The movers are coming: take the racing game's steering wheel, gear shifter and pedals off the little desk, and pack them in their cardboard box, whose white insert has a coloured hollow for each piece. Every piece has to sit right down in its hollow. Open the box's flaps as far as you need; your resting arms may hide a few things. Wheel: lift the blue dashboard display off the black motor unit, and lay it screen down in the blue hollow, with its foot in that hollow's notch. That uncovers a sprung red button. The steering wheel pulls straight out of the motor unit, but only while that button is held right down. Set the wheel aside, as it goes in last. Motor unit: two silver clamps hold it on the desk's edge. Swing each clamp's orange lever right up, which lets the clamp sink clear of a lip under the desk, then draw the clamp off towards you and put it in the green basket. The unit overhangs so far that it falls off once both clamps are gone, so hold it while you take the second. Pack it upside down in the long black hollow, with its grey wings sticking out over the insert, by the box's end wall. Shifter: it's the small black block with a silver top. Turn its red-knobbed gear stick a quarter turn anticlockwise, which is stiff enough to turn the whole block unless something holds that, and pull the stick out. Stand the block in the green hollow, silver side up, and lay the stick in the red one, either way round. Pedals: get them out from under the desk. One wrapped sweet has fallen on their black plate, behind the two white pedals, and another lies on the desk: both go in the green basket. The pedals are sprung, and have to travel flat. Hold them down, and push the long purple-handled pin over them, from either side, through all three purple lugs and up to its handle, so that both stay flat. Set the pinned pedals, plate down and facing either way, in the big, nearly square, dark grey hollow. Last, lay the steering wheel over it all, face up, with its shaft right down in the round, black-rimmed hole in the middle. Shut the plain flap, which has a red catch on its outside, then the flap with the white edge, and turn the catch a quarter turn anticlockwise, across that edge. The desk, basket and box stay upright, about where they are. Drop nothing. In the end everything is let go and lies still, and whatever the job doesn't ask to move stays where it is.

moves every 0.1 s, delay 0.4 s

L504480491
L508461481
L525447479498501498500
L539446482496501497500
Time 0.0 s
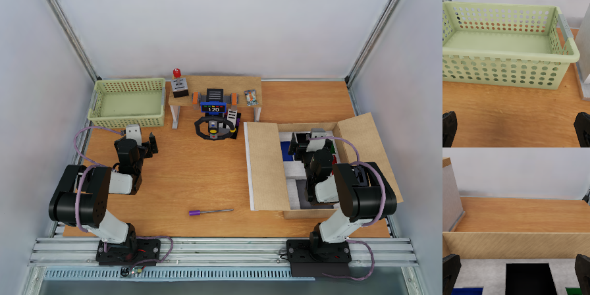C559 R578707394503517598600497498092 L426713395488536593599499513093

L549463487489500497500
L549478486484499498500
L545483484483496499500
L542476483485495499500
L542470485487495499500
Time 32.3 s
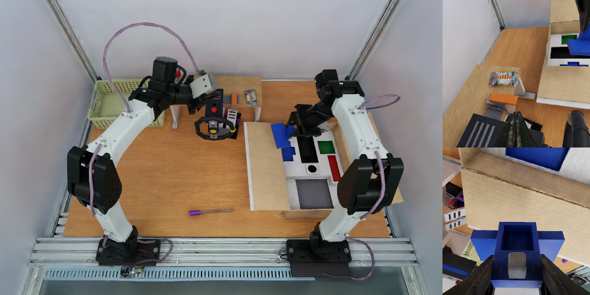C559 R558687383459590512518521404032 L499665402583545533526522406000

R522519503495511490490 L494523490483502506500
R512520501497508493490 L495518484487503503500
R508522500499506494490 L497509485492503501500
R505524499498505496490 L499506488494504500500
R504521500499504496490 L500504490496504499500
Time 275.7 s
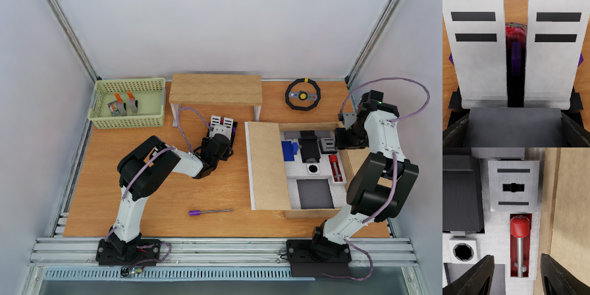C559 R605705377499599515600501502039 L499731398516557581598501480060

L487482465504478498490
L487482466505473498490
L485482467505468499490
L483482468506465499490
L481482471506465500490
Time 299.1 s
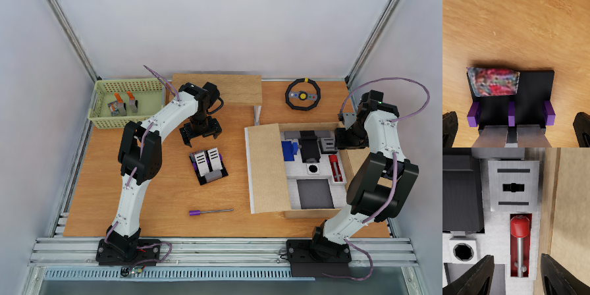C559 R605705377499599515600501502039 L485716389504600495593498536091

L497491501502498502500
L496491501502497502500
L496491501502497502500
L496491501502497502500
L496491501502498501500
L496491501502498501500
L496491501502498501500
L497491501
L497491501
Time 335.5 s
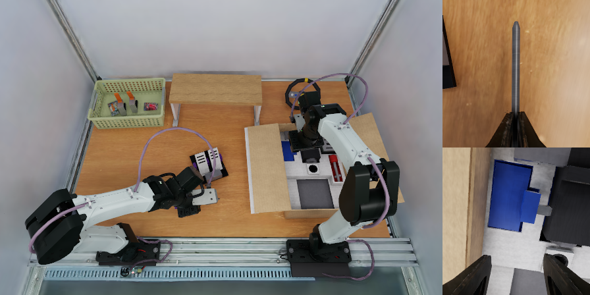C559 R567706377498599517599499516043 L480725335533592523520517404006

R458501509504500498500 L473492528519495500495
R463499510505499499500 L479491524517496500495
R464497512506500500500 L480490525517496500495
R464497511506501500500 L479490526518496501495
R456497512506500500500 L473491528519494501495
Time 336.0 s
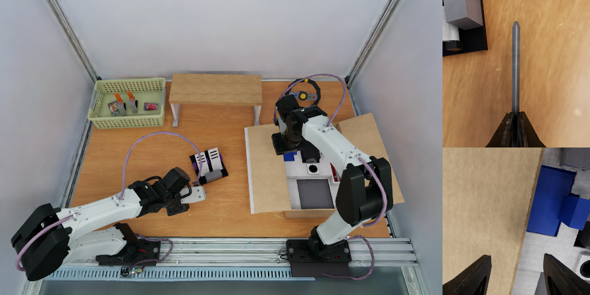C559 R551707375498599517598498522043 L469725340528588538527531409006

R462497511506500500500 L479490525517495501495
R463497510506500500500 L480488525518496501495
R463497510506500500500 L478488526518496501495
R455497511506499500500 L472489528520495501495
R462498509505499500500 L478488525518496501495
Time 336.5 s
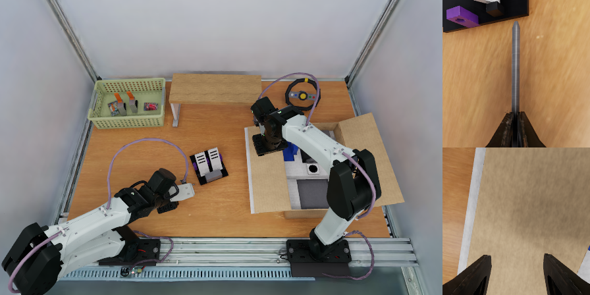C559 R536707375497598519596498527043 L459725346522582553533545417006

R462499508505500501500 L486491523516498501495
R463498508505500501500 L491493522515499501495
R455497509506499501500 L489498522515498501495
R462498508505499501500 L490497520513498501495
R462499506505499501500 L498498518512499500495
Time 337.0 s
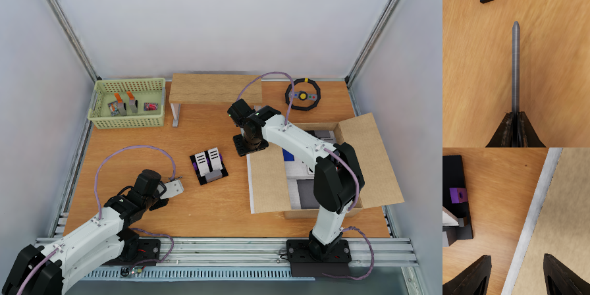C559 R522708376495598522595498530043 L450725352516574566537557427006

R462499506505500501500 L505498518511500499495
R457498507505499501500 L508502517510500498495
R463499505504499501500 L508500515509500498495
R469500503503499500500 L510492517510500497495
R476500503503500499500 L512485519511499496495
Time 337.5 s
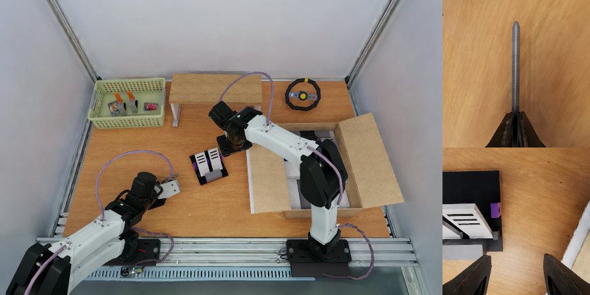C559 R508707378492597525594499534043 L447730355513570570537562431006

R477499504503500499500 L510487515509499496495
R479500502503500499500 L509487514508498496495
R484501501 L508486514508498496495
R488501501 L507487513507498497495
R489500502502501499500 L507488512506498497495
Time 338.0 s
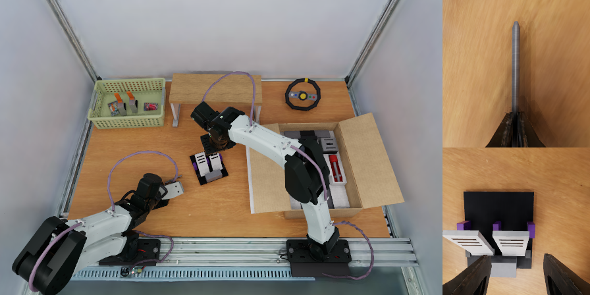C559 R494707379488595527593501537043 L449734356513570570535563430006

R489500501 L507488512506498496495
R489500501503500499500 L507488512505498496495
R489500501 L508488512505499496495
R491500501 L507487512505499496495
R493500502 L507488511505499497495
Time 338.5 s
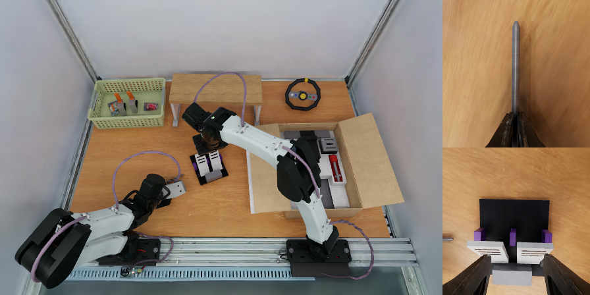C559 R490708379487595527593501538043 L450734357512569571535564432006

R496500502 L506488510505499497495
R498500502 L506488510505499497495
R498500502 L505488510505499496495
R498500502 L505488510505499496495
R498500502 L505488510505499496495
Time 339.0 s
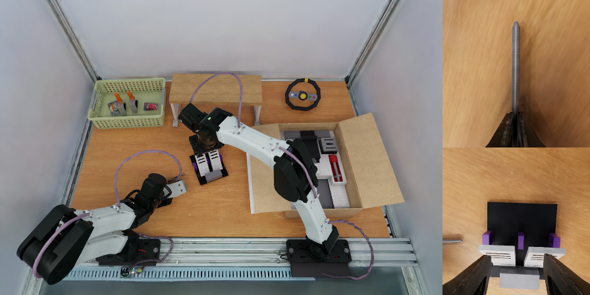C559 R487708379487595528592502539043 L451734357512569572535565432006

R498500501 L505488510504499496495
L505488510505499496495
L505488510505499496495
L505488510505499496495
L505488510504499496495
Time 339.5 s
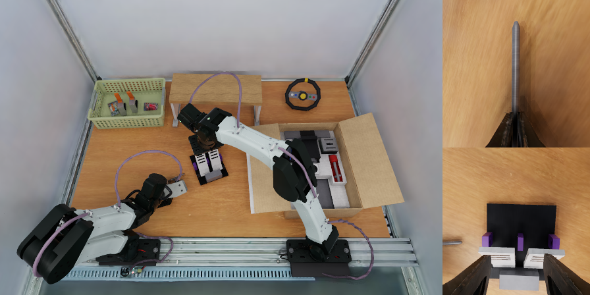C559 R487708379488595529592500538043 L451734357512569572535565432006

L505488510504499496495
L505488510505499496495
L506489510504500497495
L505489509504500497495
L505489510504499497495
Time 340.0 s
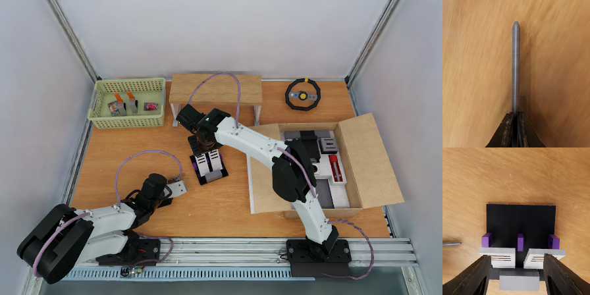C559 R487708379488595530593499538043 L451734357512569572536565432006

L505488510505500496495
L505488509505500496495
L505488510505499496495
L506488509505500497495
L506488509505500497495
L505488510505499497495
L505488510505499497495
L505488510505499497495
L505488510505500497495
L505488510505500497495
L504489509504500497495
L504490508504500497495
L504490508504500497495
L505491507504500497495
L504491507504500497495
L504491507504500497495
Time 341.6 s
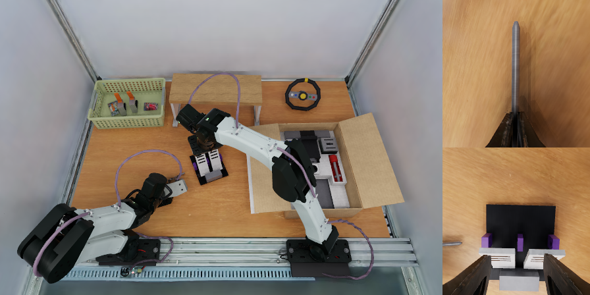C559 R487708379488595530593499538043 L451733358512568572536565433006

L503491507503500498495
L504492507503500498495
L503492507503500498495
L503492506503500498495
L503492506503500498495
L504492506503500498495
L503492506503500498495
L503492507503500498495
L503492506503500498495
L503492506503500498495
L503492506503500498495
L503492506503500498495
L503492506503500498495
L503492506503500498495
L503492506503500498495
L503493506503500498495
L503493506503500498495
L503493505503500498495
L503493505503500498495
L503493505503500498495
L503493505503500498495
L502493505503500498495
L503493505503500498495
L502493505503500498495
L503493505503500498495
L502493505503500498495
L503493505503500498495
L503493505503500498495
L503493505503500498495
L505492508
L507491511502500498495
L508492511
L508494509501501499495
L508496506
L507497505
L509497506500502500495
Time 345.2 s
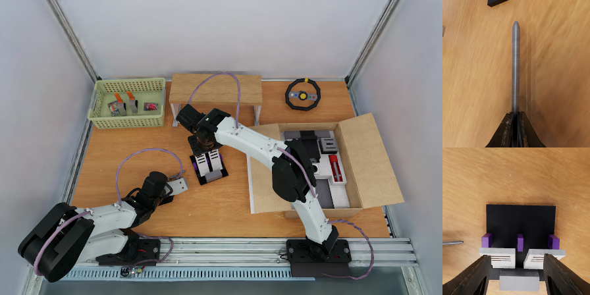C559 R487708379488595530593499538043 L453731360513567574537566434006

L510497506
L509497506
L507497504
L503498502
L502498502
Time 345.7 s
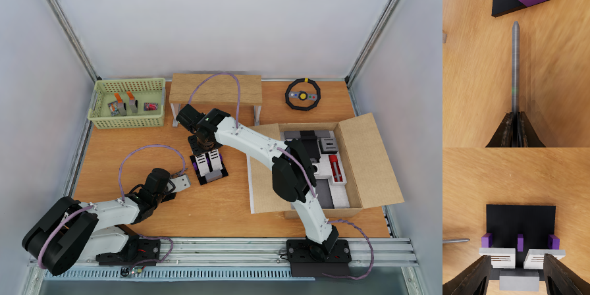C559 R487708379488595530593499538043 L455731362513567573536565433006

L502498502
L502497502
L502497502
L501497503
L501497502
L501497503
L501497503
L501497503
L501497502
L501497502
L504497504501501500495
L507497506
L507497505
L508497505500502500495
L508497505
L508498505
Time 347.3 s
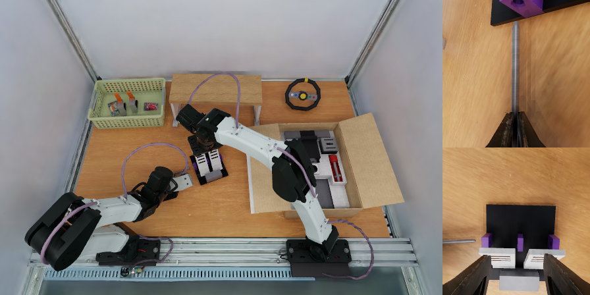C559 R487708379488595530593499538043 L457731363514567572535565433006

L508500503499502501495
L508500503
L509499503500503500495
L507499502
L504499501
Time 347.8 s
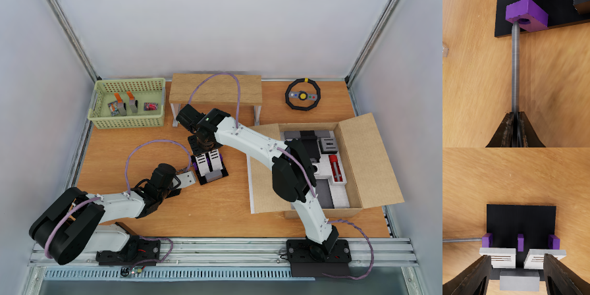C559 R487708379488595530593499538043 L459730365515568572534565432005

L504498501
L504499501
L504498501
L504499501
L504498501
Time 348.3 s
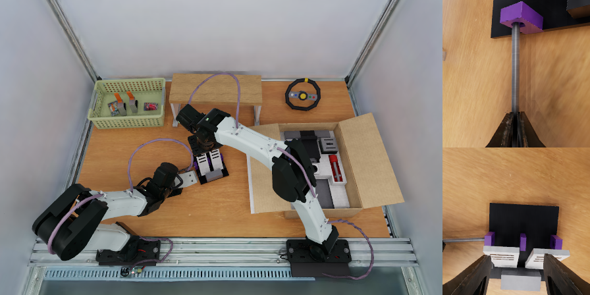C559 R487708379488595530593499538043 L461730365515568572533565431006

L504498501
L504498501
L504499501
L504499501
L503499501
L503499500
L503499500
L503499500
R507505493493502498500 L503498501
R513509486486504496500 L502498501
R513516487485504496500 L502499501
R512523491487504496500 L502499500
R508524497491503497500 L502499500
R506520504494503498500
R505516509496503499500
R503513512497503500500
R501509514498502501500
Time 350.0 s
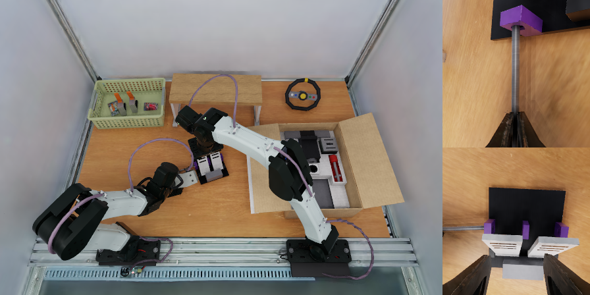C559 R487712375492598520593500537043 L461730365516568572533565431006

R500509514
R500511515
R500513516
R500514515
R500516516
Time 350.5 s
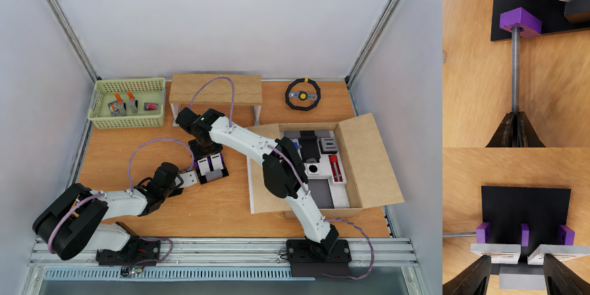C559 R487716377494598517593499536043 L461730365516568572533565431006

R500517515
R499517516
R499517515
R500518514
R500519513
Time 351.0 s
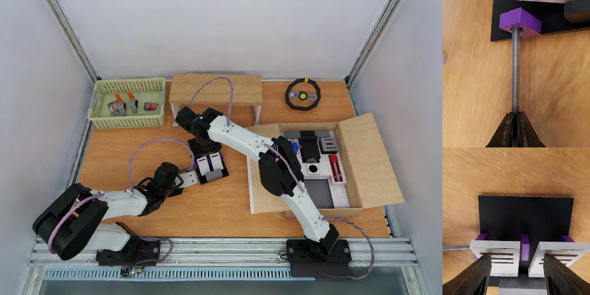C559 R486720380494598516594500535043 L461730365516568572532565431006

R500520512
R500521512
R501523511
R501523510
R502523509
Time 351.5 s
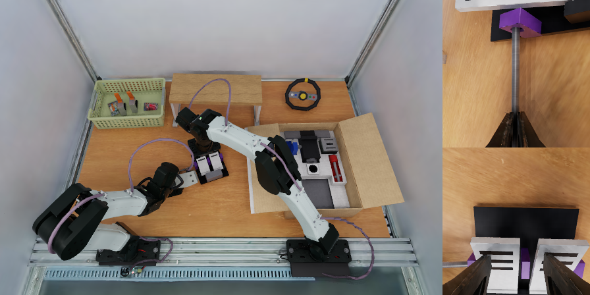C559 R486724382494598517594500535043 L461730365516568572532565431006

R503523507
R504524506
R504525506
R504525505
R505524504
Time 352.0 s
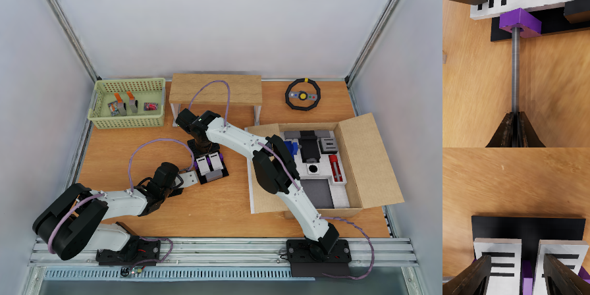C559 R485727383493598517594500535043 L461730365516568572532565431006

R505521504
R506519503
R506518503
R506517503
R506518503
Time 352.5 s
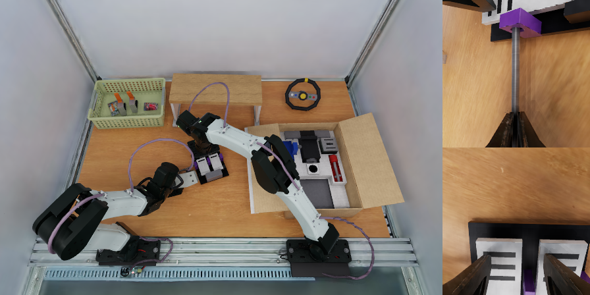C559 R484729384493598518594501535043 L461730365516568572532565431006

R506517503
R506517503
R506517503
R506517503
R507517503
R507516502
R506512501
R507511501
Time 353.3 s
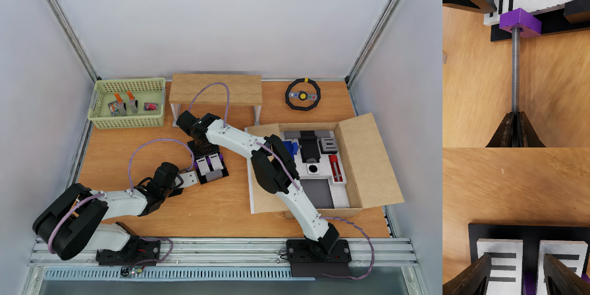C559 R484730384492598518594501535043 L461730365516568572532565431006

R507511501
R507511501
R507511501
R507511501
R507511501
R506511501
R507511501
R507511501
R507511501
R506511501 L505500503
R507511501 L509500505499501500495
R507511501 L514500508499502500495
R507511501 L517500510499502500495
R507510501 L517500509499503501495
R507511501 L517500509498503501495
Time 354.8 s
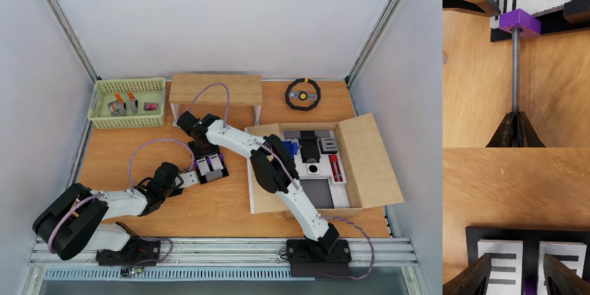C559 R484731384492598518594501535043 L462730365516568572532565431006

R507511501 L515500508
R507511501 L515501508498502501495
R507511501 L513501507
R507511501 L512501507499501501495
R507511501 L510501506
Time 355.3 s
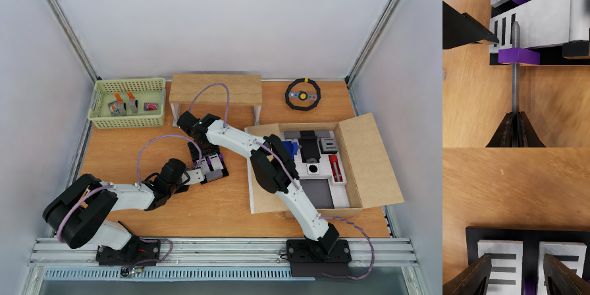C559 R484731384492598518594501535043 L468730369519569570529565429006

R507511501 L509501506499501501495
R507511501 L506501505
R507510501 L506501505
R507511501 L506501505
R507511501 L506501505
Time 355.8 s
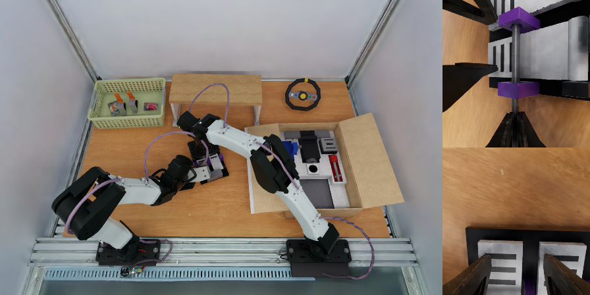C559 R484731384492598518594501535043 L473730371521569569526564428006

R507511501 L504501504
R507511500 L502501503
R506510500 L502501502
R506511500 L502501502
R506511500 L502501502
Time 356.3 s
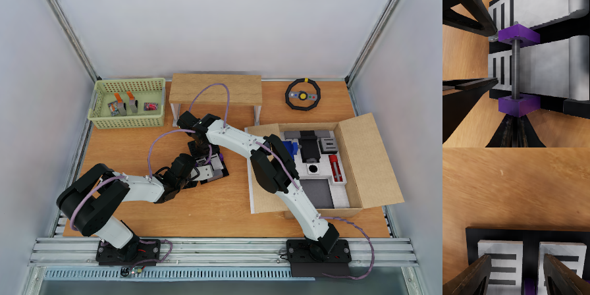C559 R484731385492598518594501535043 L475730372521569569525564428006

R506511500 L502501502
R506511500 L502501502
R506511500 L502501502
R506510499
R505510498
R505510497
R505510497498501498500
R505510497
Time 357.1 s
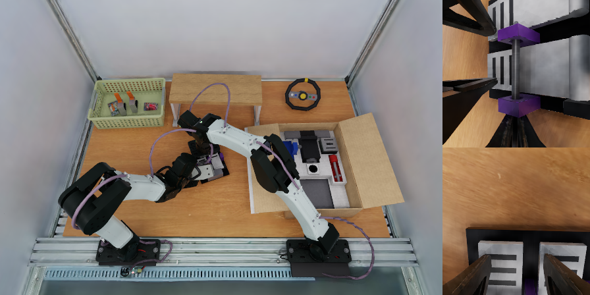C559 R484731385491598518594502535043 L475730373520569569525565428006

R505510497498501498500 L500500499499500499524
R505510497498501498500 L500500499499501499524
R505510497498501498500 L500501499499501499521
R505510496498501498500 L500502497
R505510496498501498500 L500502497
R505510496498501498500 L500502497
R505510496498501498500 L493498491499500499500
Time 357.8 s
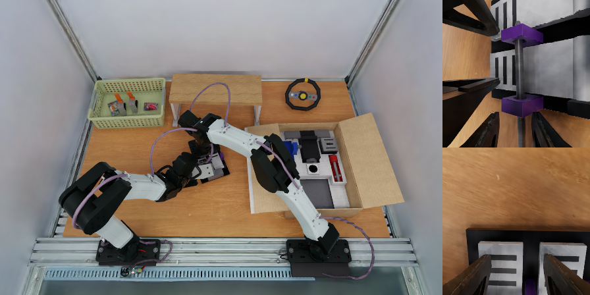C559 R484731385491598519594502535043 L475730373520569570526565428028

R505510496498501498500 L485494484
R505511496498501498500 L474493479
R505510496497501498500 L461495474498498501500
R505510496497500498500 L450506471496498504500
R505510497497501498500 L443515470494498507500
R505510496497501498500 L444519470493500509500
R505510496498501498500 L450520471493501509500
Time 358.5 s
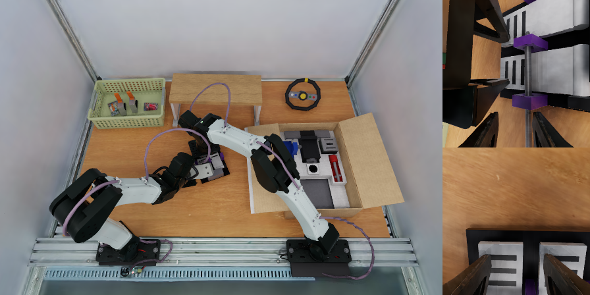C559 R484731386491598519594502535043 L475723371526564572530566431029

R505510496498501498500 L462520474493502509500
R505510496497501498500 L468524475492503509500
R505510496497500498500 L472526477492503509500
R505510496497500498500 L476527479492502508500
R505510496497501498500 L481528484492502508479
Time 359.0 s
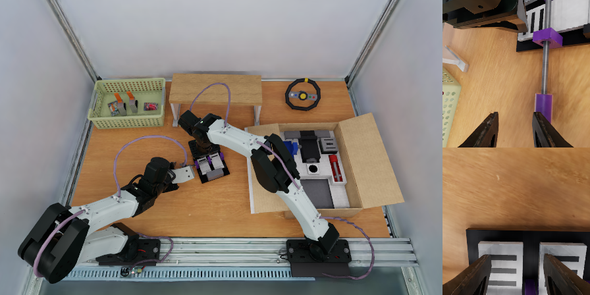C559 R484731386491598519594502535043 L459720366524563574534566433029

R505510497498501498500 L487529488493502507479
R505510497498501498500 L487529490493501507486
R505510496497501498500 L489526493495501506500
R505510496497500498500 L490523495496500505500
R505510496497500498500 L491519497498500504500
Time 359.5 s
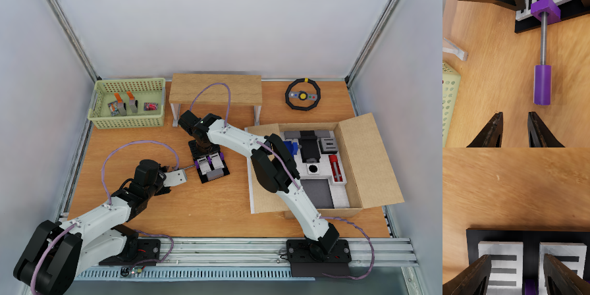C559 R484731386491598519594502535043 L454722364524565573531566431007

R505510496497501498500 L491519498498500504500
R505510496498501498500 L491517496498500504500
R505510497498501498500 L490515494498500505500
R505510496497501498500 L490512492498500504500
R505510496497500498500 L490513491498500505500
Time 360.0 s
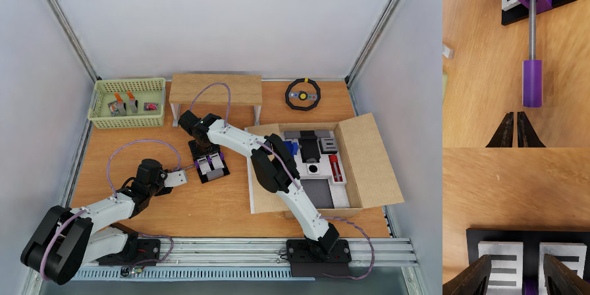C559 R484731386491598519594502535043 L454727365523567570530564429006

R505510496497500498500 L489514490497500505500
R505510496497500498500 L489514489497500505500
R505510496497501498500 L489515488496500505500
R505510497498501497500 L489515488496500505500
R505510497498501497500 L489515488496500505500
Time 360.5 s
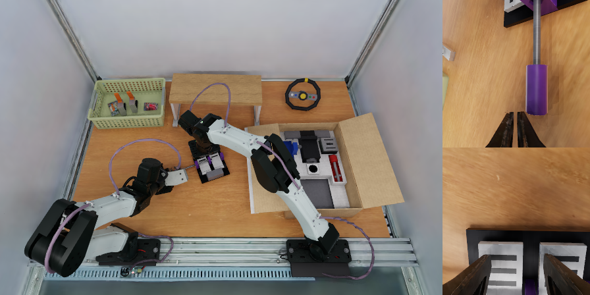C559 R484731386491598519594502535043 L455727367524566571530565430006

R505510496497501498500 L488515488496500505500
R505510496497500498500 L488515488496499505500
R505510496497500498500 L488515488496499505500
R505510496497501498500 L488515488496499505500
R505510496497501498500 L488515488496500505500
R505510497498501497500 L500500500500500500500
R505510497498501497500 L500500500
R505510496497501498500 L501498501
R505510496497501498500
R505510496497500498500
R505510496497500498500 L496504497499499502500
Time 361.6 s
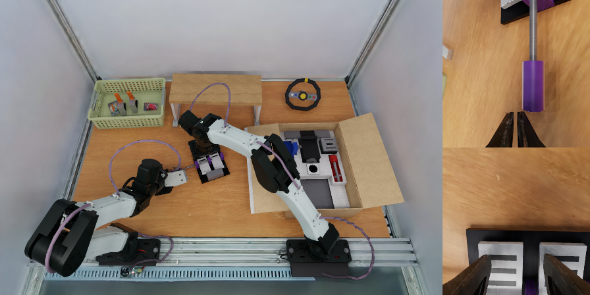C559 R484731386491598519594502535043 L454728366523567571530564429006

R505510496497501498500 L491510493497499504500
R505510496497501498500 L488514490496499506500
R505510497498501497500 L488514490496499506500
R505510497498501497500 L489514490496499505500
R505510496497501498500 L490513490496499505500
R505510496497500498500 L490513490496499505500
R505510496497501498500 L490513490496499505500
R505510496497501498500 L490513490496499505500
R505510496497500498500 L490513490496499505500
R505510496497501498500 L491511491497499504500
R505510496497501497500 L493507495498499503500
R505510497498501497500 L496503498
R505510496498501497500 L497500500
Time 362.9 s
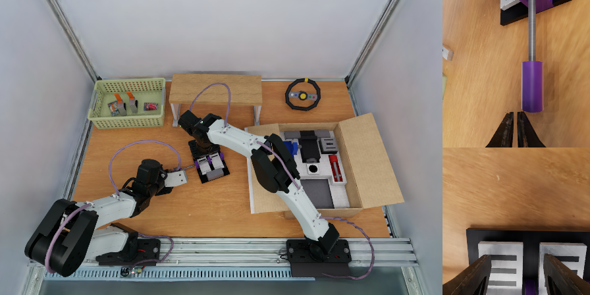C559 R484731386491598519594502535043 L454729365523568570529564429006

R505510496497501498500 L498500500
R505510496497500498500
R505510496497500498500
R505510496497501498500
R505510496497501497500
R505510496497501497500 L503500502
R505510496497501498500 L509500503
R505510496497500498500 L514500505
R505510496497500498500 L518499508
R505510496497501498500 L520494513
